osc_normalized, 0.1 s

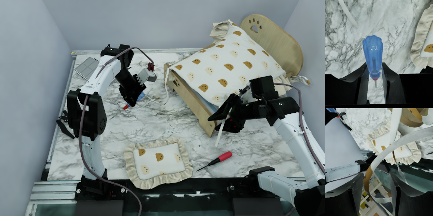R 194 -140 230, 28 65 -71, -41 -58 -70, 46. L 347 180 136, -11 -37 -92, -90 -36 25, 21. Camera -164 46 957, 50 1 -87, -1 -100 -2

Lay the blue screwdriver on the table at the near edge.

[0.029, 0.024, 0.036, 0.043, -0.039, 0.034, -0.02, -0.031, -0.050, 0.028, -0.041, 0.027, 0.041, 1.00]
